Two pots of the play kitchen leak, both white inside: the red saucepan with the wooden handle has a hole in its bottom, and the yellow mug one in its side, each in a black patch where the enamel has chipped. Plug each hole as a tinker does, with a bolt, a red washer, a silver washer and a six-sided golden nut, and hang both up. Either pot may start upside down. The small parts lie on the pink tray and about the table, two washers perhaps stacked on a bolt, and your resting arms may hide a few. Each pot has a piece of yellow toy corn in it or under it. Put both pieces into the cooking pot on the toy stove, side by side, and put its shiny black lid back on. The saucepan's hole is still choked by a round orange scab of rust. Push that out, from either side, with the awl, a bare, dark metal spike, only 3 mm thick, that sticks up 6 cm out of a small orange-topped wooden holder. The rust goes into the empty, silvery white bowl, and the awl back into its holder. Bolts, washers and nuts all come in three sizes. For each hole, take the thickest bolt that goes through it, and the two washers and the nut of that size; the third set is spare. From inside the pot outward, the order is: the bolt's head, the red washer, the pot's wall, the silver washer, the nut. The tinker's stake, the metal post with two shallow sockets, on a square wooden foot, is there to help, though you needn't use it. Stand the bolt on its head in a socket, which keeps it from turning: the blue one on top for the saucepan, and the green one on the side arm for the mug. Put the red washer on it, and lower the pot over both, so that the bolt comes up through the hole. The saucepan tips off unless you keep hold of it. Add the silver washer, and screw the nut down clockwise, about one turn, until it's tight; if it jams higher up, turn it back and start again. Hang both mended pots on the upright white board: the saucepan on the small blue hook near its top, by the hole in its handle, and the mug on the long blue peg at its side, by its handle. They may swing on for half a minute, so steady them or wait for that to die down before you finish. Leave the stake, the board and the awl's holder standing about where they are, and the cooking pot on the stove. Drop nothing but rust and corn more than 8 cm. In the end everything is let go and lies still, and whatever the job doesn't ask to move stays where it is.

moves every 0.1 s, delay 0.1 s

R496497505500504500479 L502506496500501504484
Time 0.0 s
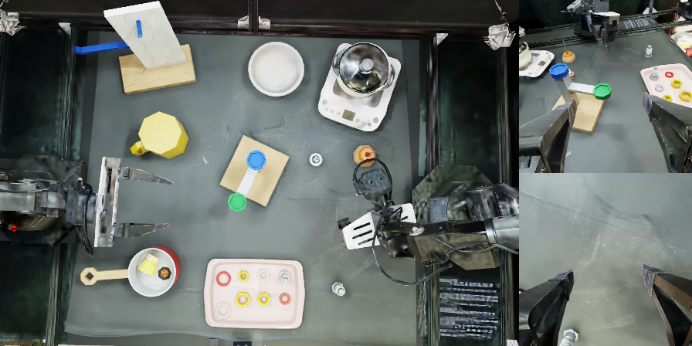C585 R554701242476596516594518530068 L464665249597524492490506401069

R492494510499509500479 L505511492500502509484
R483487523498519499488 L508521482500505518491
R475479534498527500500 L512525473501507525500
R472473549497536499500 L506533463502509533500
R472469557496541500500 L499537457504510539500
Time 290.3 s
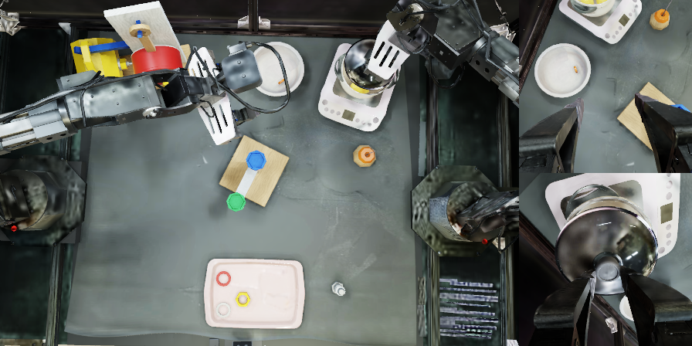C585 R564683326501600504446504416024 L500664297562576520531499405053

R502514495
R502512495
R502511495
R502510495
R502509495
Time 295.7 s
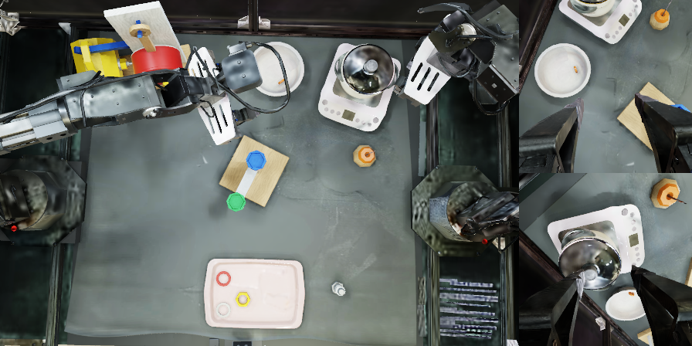C585 R574668310502600502446503416046 L500664297562576520531499405053

done
